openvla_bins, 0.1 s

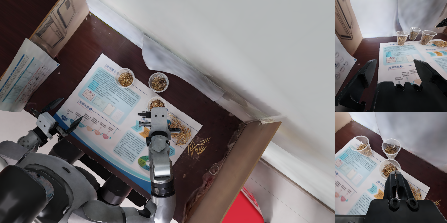R -22 2 1092, 1 -64 77, 100 1 -1, 1. L -312 -8 1118, 69 -64 35, 69 72 -5, 81. Camera 1187, -1 -8 -100

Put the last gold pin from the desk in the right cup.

127 127 130 128 127 125 3 128 128 128 128 128 128 255
